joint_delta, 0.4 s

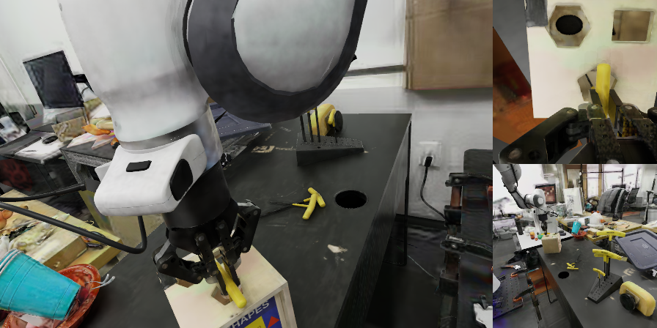R joints 20 19 19 -121 -10 138 -108, 446 357 168, -1 -1 -100, -47 -88 1, 13. Camera 231 539 463, 54 -70 -47, -84 -50 -22

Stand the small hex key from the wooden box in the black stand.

R495426504559543365469487
